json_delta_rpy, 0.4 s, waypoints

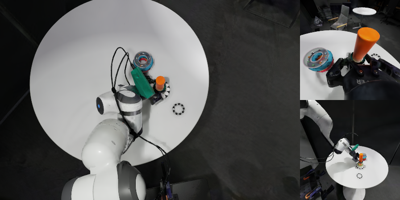R 643 -191 92, 25 -76 -60, -95 -32 1, 61. Camera 323 -88 1294, 21 -4 -98, -20 -98 -1

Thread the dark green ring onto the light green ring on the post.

{"arm": {"position": {"x": 7.9, "y": -0.7, "z": -24.1}, "rotation": {"roll": -1.0, "pitch": -1.3, "yaw": 1.0}, "grip": 0.24}}
